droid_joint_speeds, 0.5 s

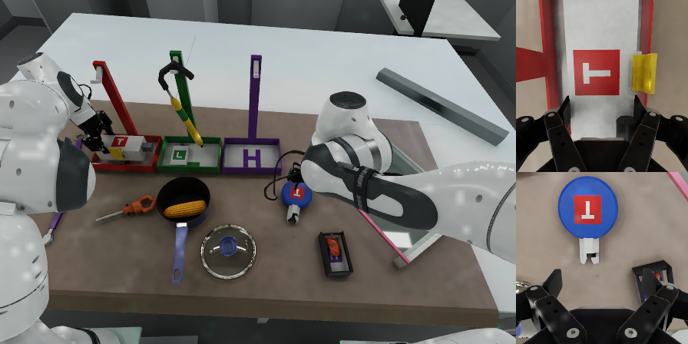R joints 16 -11 11 -133 2 123 37, 425 -177 168, 0 0 -100, -17 -99 0, 88. L joints -32 30 50 -102 -39 114 125, 624 519 80, 1 -21 -98, -100 -2 0, 73. Camera 5 0 851, 57 -2 -82, 4 -100 5

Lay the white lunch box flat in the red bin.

[0.00, 0.00, 0.00, 0.00, 0.00, 0.00, 0.00, 0.00, 0.02, 0.03, -0.02, -0.01, -0.03, 0.03, 0.02, 0.63]
